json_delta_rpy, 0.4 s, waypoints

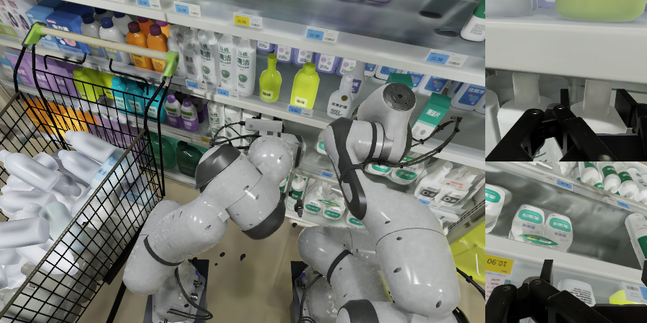R 351 -304 402, 47 -1 -88, 0 100 -1, 88. L 598 -66 248, 99 -10 -9, -10 -99 0, 54. Camera -311 16 1141, 60 1 -80, 2 -100 0

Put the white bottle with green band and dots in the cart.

{"left": {"position": {"x": 14.6, "y": -5.0, "z": 1.9}, "rotation": {"roll": 0.1, "pitch": -0.1, "yaw": -0.1}, "grip": 0.16}}
